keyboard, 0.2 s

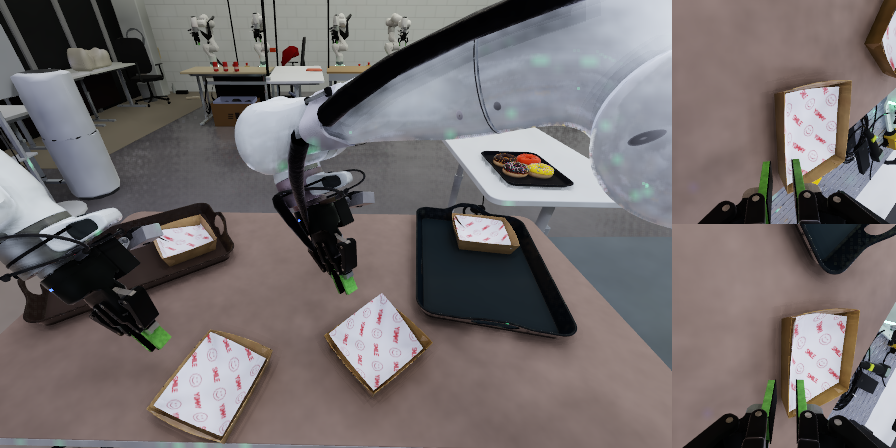R 19 411 398, 37 82 -44, 53 -57 -63, 22. L -280 412 284, 53 83 -17, 79 -56 -24, 22. Camera 493, 0 57 82, 100 0 0

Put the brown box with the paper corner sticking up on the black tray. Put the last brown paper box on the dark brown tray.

R> f4 s4 e1 L> d3 f3 s2 e1 x1
